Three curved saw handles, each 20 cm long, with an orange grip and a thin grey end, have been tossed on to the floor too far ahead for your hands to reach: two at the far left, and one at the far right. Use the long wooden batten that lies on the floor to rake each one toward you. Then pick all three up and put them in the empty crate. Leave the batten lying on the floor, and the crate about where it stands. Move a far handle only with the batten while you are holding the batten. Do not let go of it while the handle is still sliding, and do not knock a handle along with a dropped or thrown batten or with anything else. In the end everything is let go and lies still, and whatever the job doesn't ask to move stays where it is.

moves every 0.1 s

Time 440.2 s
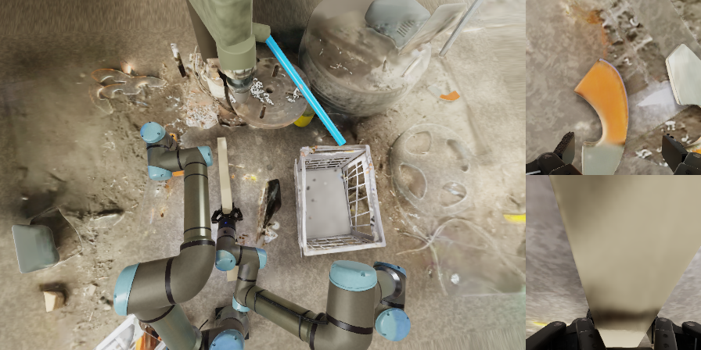C578 R468773272492571570401501487049 L411767326501600501425500566087

R499480501
R499486501
R499492501
R498496501
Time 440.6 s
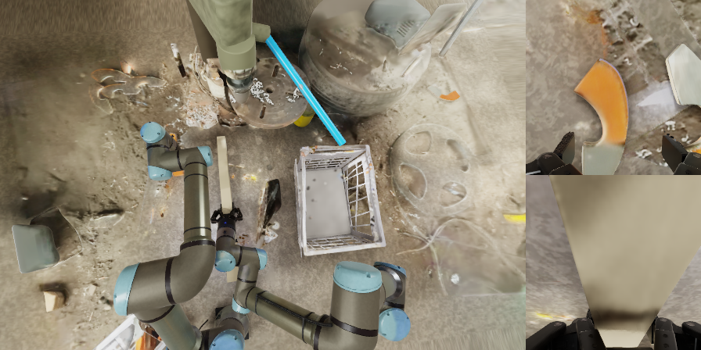C578 R468770272492571570401501487049 L411767326501600501425500566087

R498496501
R499496500
R500498500
hold
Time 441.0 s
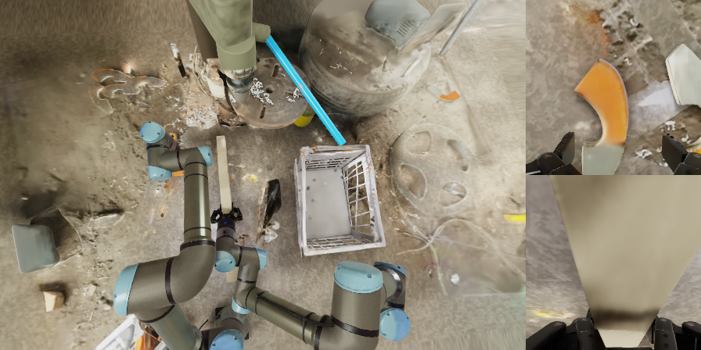C578 R468769272491571570401500487049 L411767326501600501425500566087

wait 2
R503494503
R512476510500503501490
R526448521499506502490
R543422530498510503490
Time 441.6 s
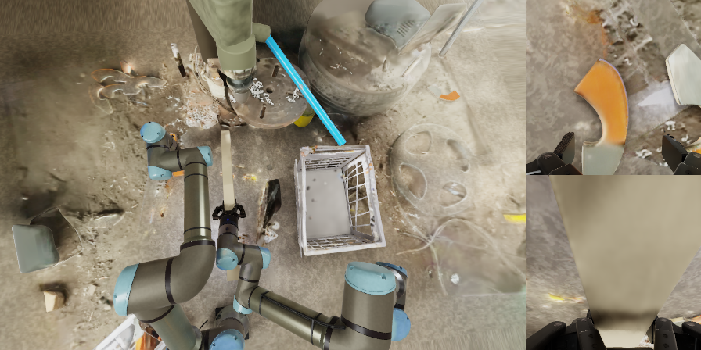C578 R474757277494571570400499492049 L411767326501600501425500566087

R562402535498512504490
R581390534497514504490
R600383531497516505490
R568425517498511503490
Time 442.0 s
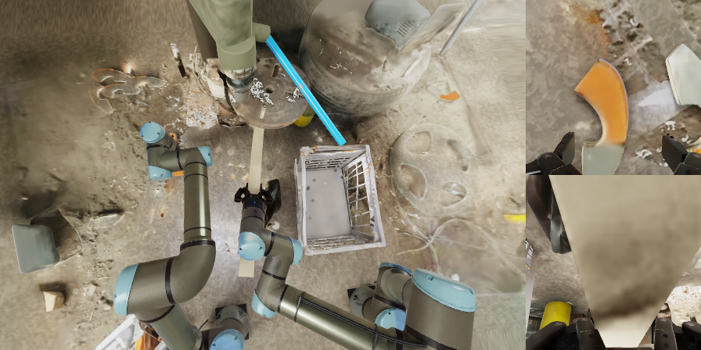C578 R502718289502573568401494510049 L411767326501600501425500566087

R577426511499511504490
R594423505498512503490
R585429505499511504490
R585439497498510503490
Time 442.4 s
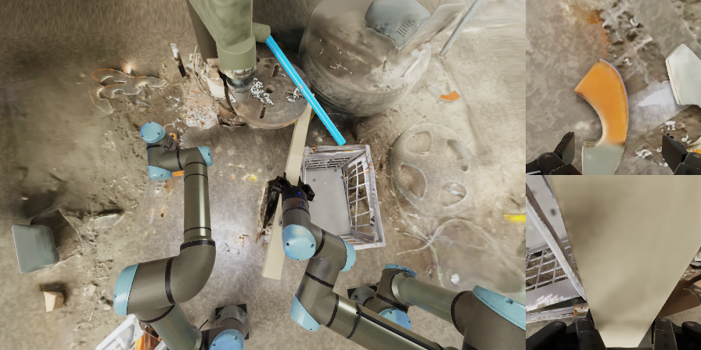C578 R531693291508574566403490523049 L411767326501600501425500566087

R592443489498511503490
R623427483498514504490
R603446477499512504490
R580463479499509503490
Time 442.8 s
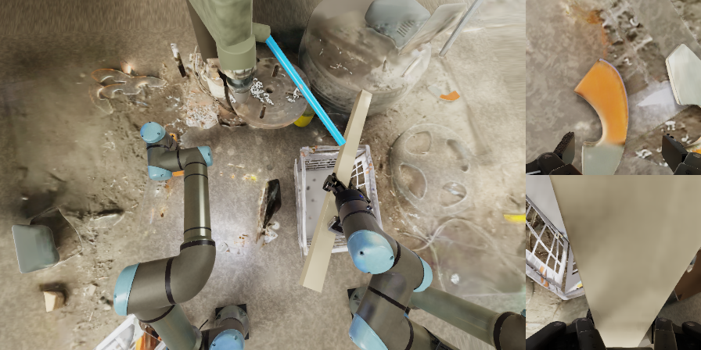C578 R566673287514576564408487536049 L411767326501600501425500566087

R549479485499506502490
R521492493
R505499498
hold
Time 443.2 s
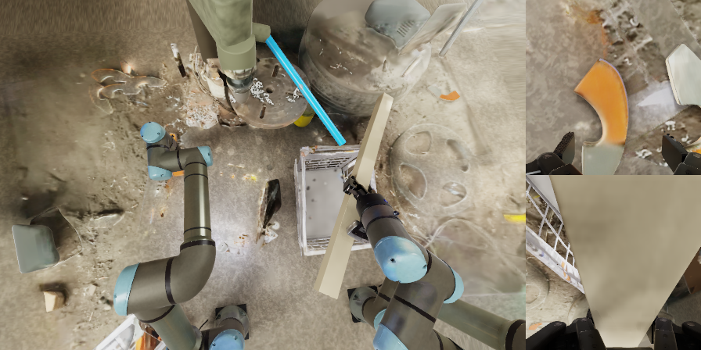C578 R578667283516577562410485541049 L411767326501600501425500566087

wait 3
R502501503
R509503511499501499490
R520507524497502497490
R533511537495503495490
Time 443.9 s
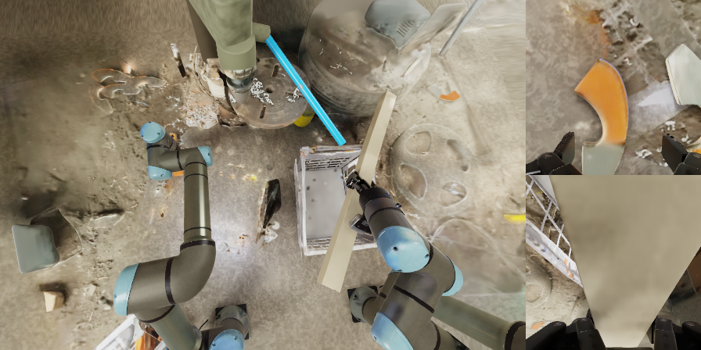C578 R583669288518578560410488543049 L411767326501600501425500566087

R547515548494503495490
R562519556493504495490
R577523561492504495490
R592526563492504495490
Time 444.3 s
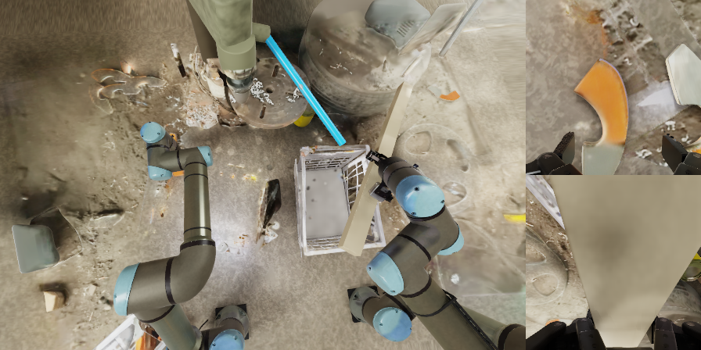C578 R606676309526581552412498548049 L411767326501600501425500566087

R606529561492504496490
R618532556492504496490
R628533547492504497490
R633534536493503497490
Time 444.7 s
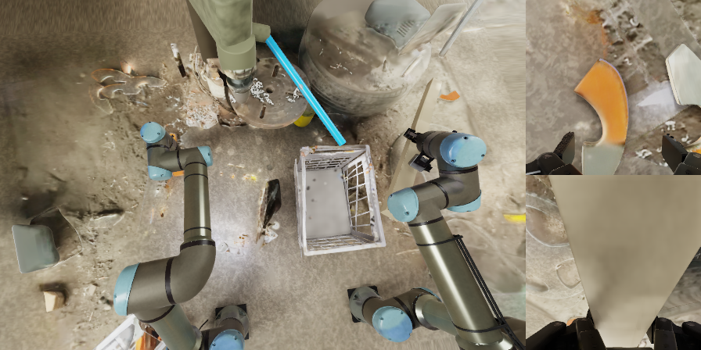C578 R643685327532584543414506551049 L411767326501600501425500566087

R633534524494502498490
R627533514495502498490
R616530504496502498490
R598525498497501498490
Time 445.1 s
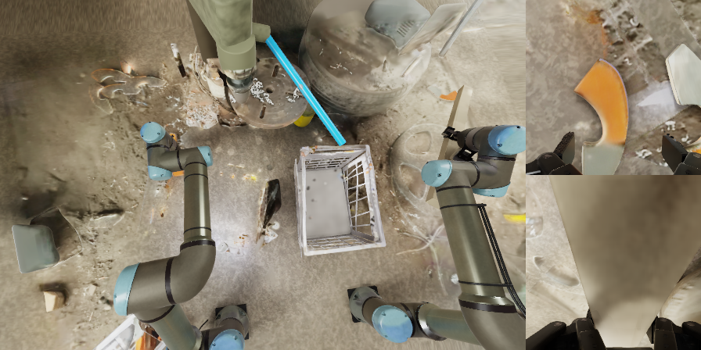C578 R695698334536586536416513553049 L411767326501600501425500566087

R574520494497500499490
R546513496
R520506498
R504502500
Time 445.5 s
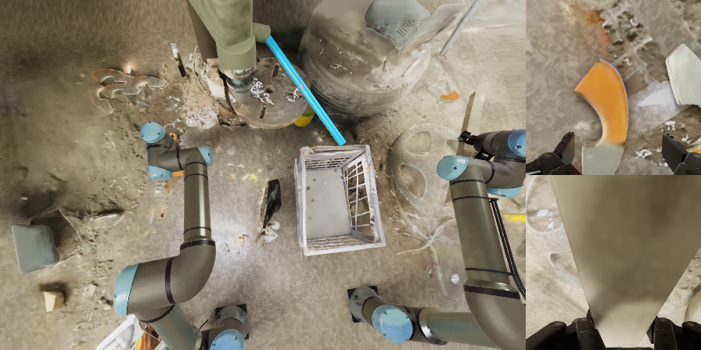C578 R711702332536587534416514553049 L411767326501600501425500566087

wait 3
R500501506
R502505521502499500490
R506511543503498501490
R509519565505497501490
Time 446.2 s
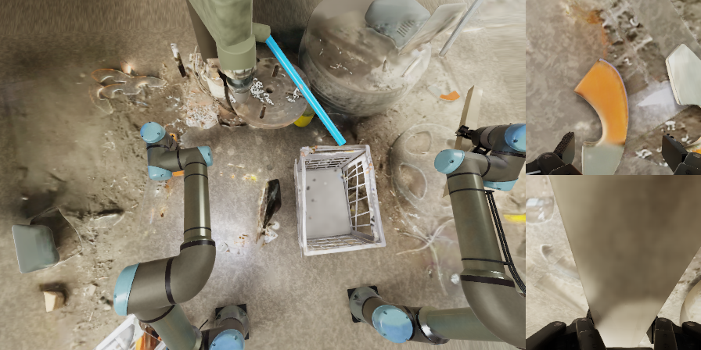C578 R712705342535586537415512552049 L411767326501600501425500566087

R513527580506496501490
R515537590507495501490
R517548594508494501490
R518558594508493501490
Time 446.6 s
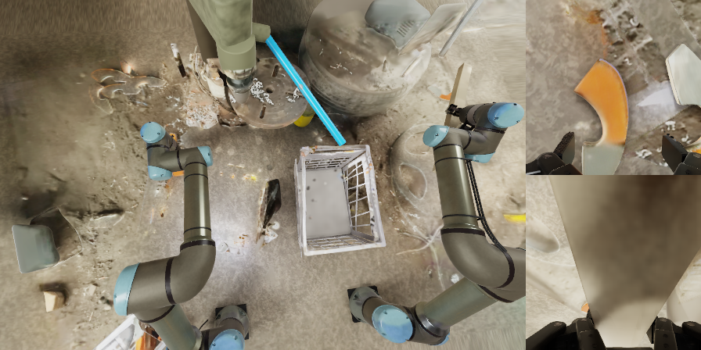C578 R716716370532583546413507548049 L411767326501600501425500566087

R518567589509493500490
R518572579509493500490
R516575567509493499490
R514574554508493499490
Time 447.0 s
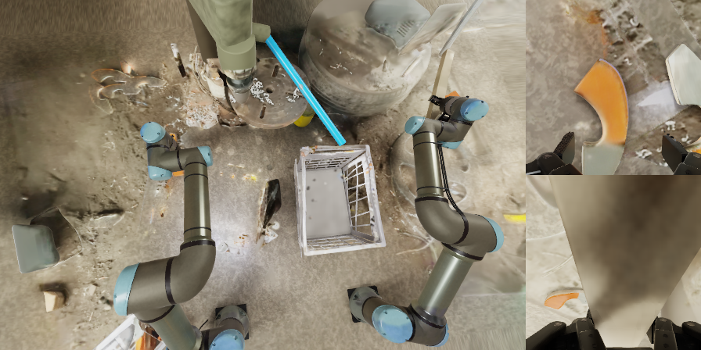C578 R722744403527576559408502540049 L411767326501600501425500566087

R511569541507494499490
R509558529506495499490
R507545519504497499490
R504529510503498499490
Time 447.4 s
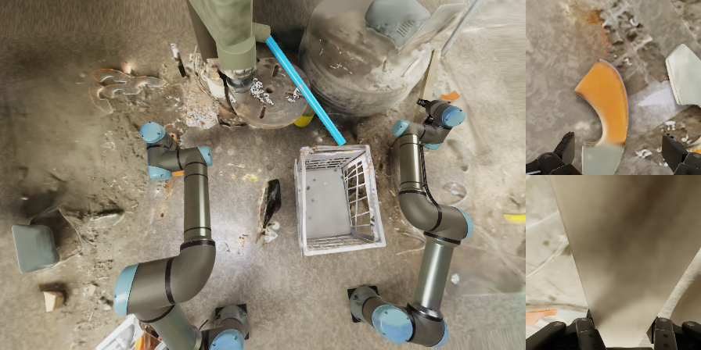C578 R725764414524571566406500534049 L411767326501600501425500566087

R502513504
R501503501
hold
hold
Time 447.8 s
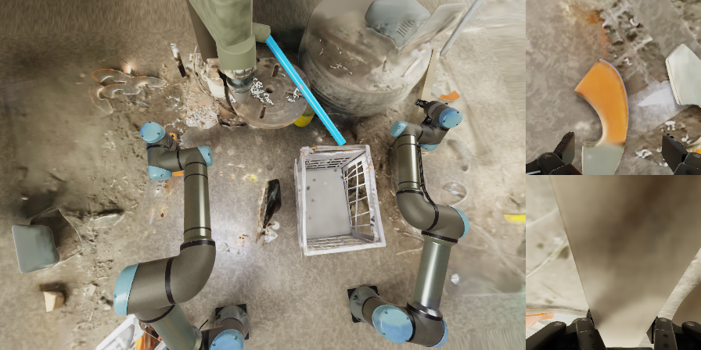C578 R725766414524571567406500534049 L411767326501600501425500566087

hold
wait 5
R500506500
R500513500
R500517500499500500490
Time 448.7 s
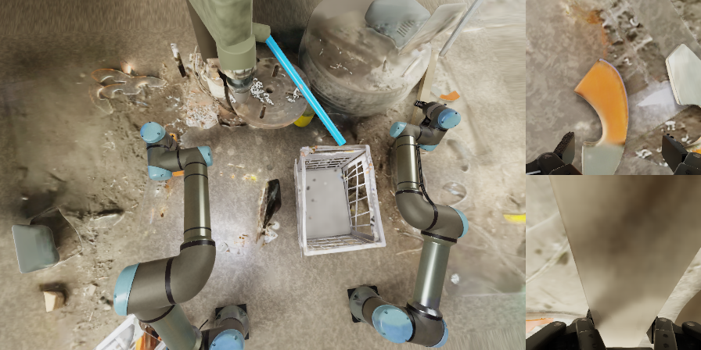C578 R726769414524571566406500534049 L411767326501600501425500566087

R500517500
R500516500
R500516500
R500514500
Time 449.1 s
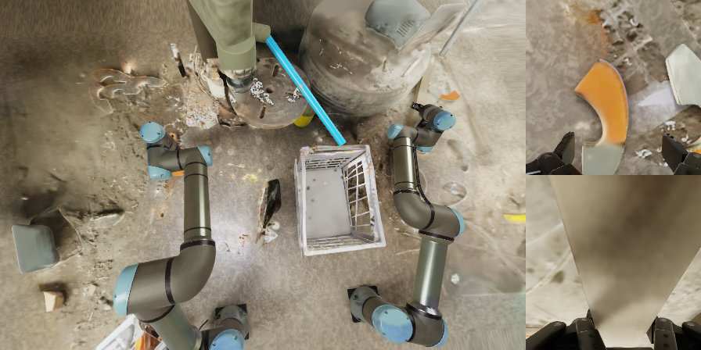C578 R726775414524571566406501534049 L411767326501600501425500566087

R501508499499502501490
R502503497499504501490
R503501496499507501490
R503501495499508500490
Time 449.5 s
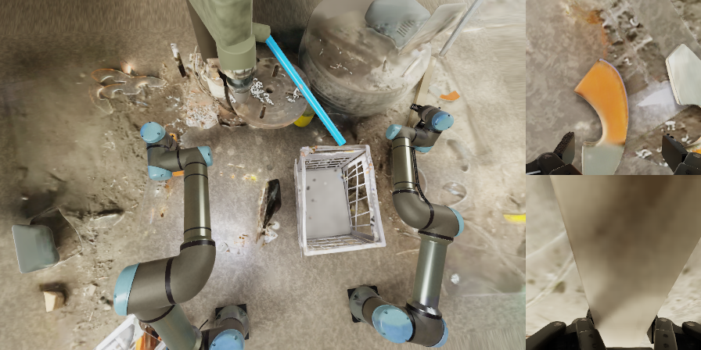C578 R726777413527572564408500539049 L411767326501600501425500566087

R504500495499510500490
R505500495499511500490
R506500495500512500490
R507500495500512500490
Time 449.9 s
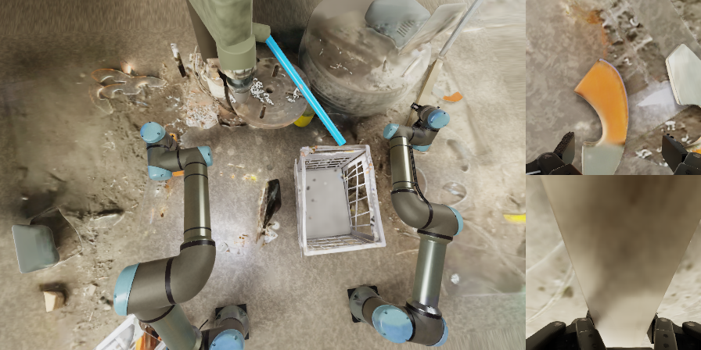C578 R728777411535573559414500551050 L411767326501600501425500566087

R506500495500511500490
R506500495500511500490
R505500495500511500490
R505500495500511500490
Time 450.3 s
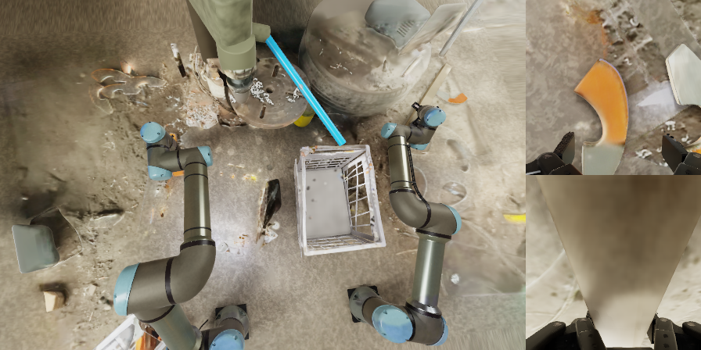C578 R731777409543573554422500562050 L411767326501600501425500566087

R504500494500511500490
R504500494500511500490
R504500493500511500490
R505500492500511500490
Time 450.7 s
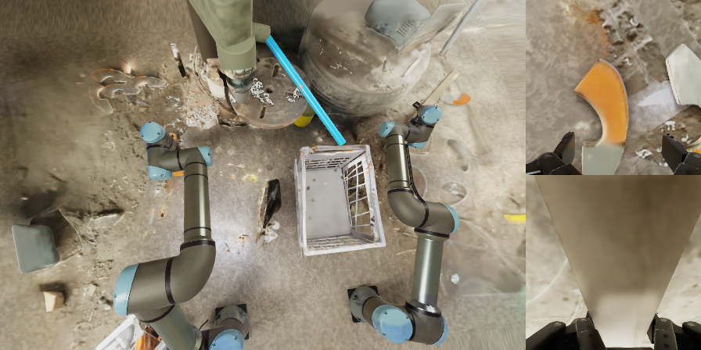C578 R733777407550573547431500573050 L411767326501600501425500566087

R504501491500511500490
R503500491500510500490
R503500489499510500490
R504500489500510500490
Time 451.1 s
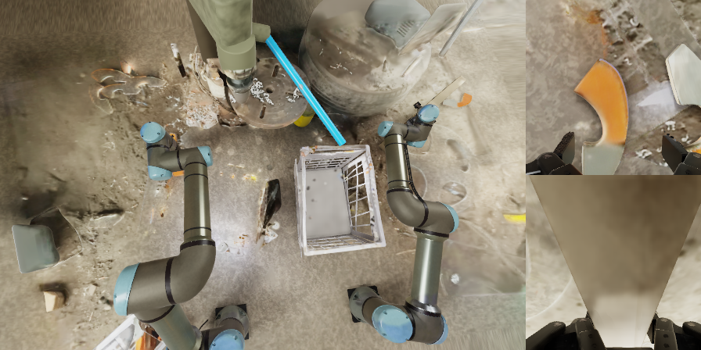C578 R734777404555573541440500580050 L411767326501600501425500566087

R503499488500511500490
R503499488500510500490
R503500487499510500490
R502500487500509500490
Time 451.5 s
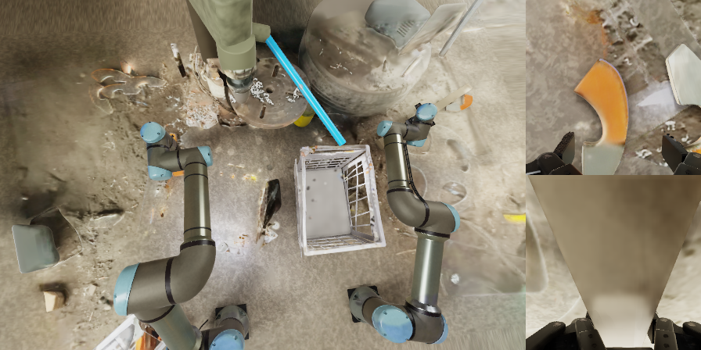C578 R735777399560573533452500588050 L411767326501600501425500566087

R502499486500510500490
R502499486500509500490
R502499486499509500490
R501499486500509500490
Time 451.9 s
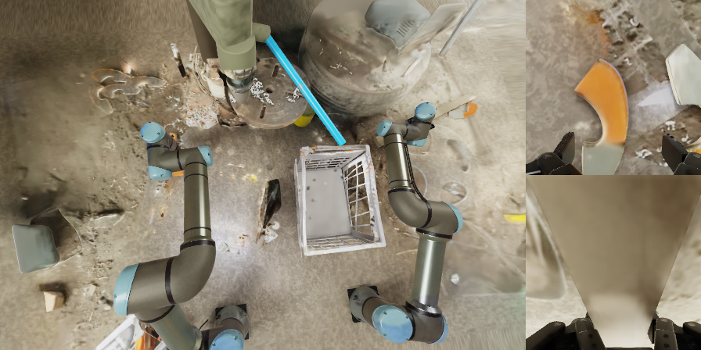C578 R736777395563573526462500593051 L411767326501600501425500566087

R501499485500509500490
R500499485500509500490
R500499484499509500490
R500500484500509500490
